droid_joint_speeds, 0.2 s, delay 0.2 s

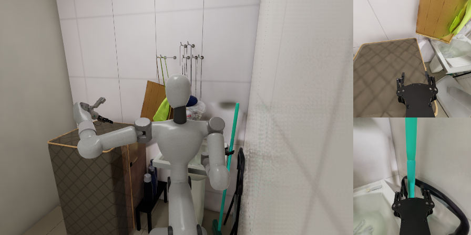R joints -47 -4 -5 -126 -5 -10 -61, 238 -409 106, 51 -86 -1, -86 -51 0, 57. L joints 73 67 -98 -91 -48 41 -70, 341 531 323, 74 -35 -57, -43 -90 0, 71. Camera -1074 79 783, 95 -6 -29, -6 -100 0

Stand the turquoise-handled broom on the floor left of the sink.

[0.08, 0.16, 0.04, 0.03, 0.13, 0.05, -0.09, 0.29, 0.00, 0.00, 0.00, 0.00, 0.00, 0.00, 0.00, 0.00]
